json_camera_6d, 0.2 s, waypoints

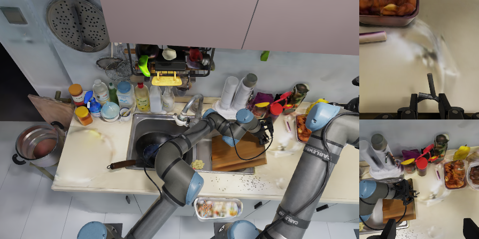R 537 -25 849, 4 4 100, 99 16 -4, 82. L 492 111 1400, 61 43 67, -5 86 -50, 29. Camera 1314, 4 -52 -85
{"right": {"position": [0.537, -0.025, 0.849], "rotation": [0.162, -0.986, 0.030, 0.986, 0.160, -0.043], "gripper": 0.082}, "left": {"position": [0.492, 0.111, 1.400], "rotation": [0.791, -0.274, -0.546, -0.050, 0.862, -0.504], "gripper": 0.029}}

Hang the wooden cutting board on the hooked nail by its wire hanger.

{"right": {"position": [0.537, -0.025, 0.849], "rotation": [0.162, -0.986, 0.030, 0.986, 0.160, -0.044], "gripper": 0.083}, "left": {"position": [0.516, 0.095, 1.365], "rotation": [0.734, -0.303, -0.608, -0.058, 0.863, -0.501], "gripper": 0.000}}
